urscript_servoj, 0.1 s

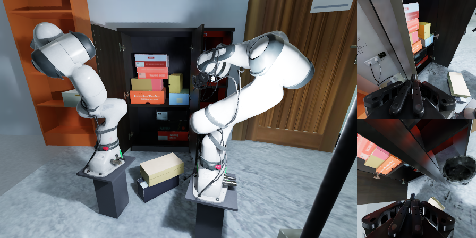R joints 49 -55 -32 -156 -7 144 30, 409 -127 737, 41 53 -74, 2 -82 -58, 0. L joints 25 -45 40 -135 -28 102 96, 268 574 819, 72 -39 -57, -54 -84 -11, 1. Camera -730 -333 921, 91 26 -33, 27 -96 1
servoj([0.8472, -0.9562, -0.5586, -2.7257, -0.1153, 2.5116, 0.5279]) # right
rq_move(255) # right
servoj([0.4277, -0.7930, 0.6902, -2.3491, -0.4876, 1.7782, 1.6780]) # left
rq_move(253) # left

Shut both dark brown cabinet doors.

servoj([0.8480, -1.0335, -0.6651, -2.7010, -0.0849, 2.4604, 0.4496]) # right
servoj([0.3188, -0.6909, 0.7801, -2.2383, -0.5008, 1.7227, 1.7516]) # left
rq_move(255) # left
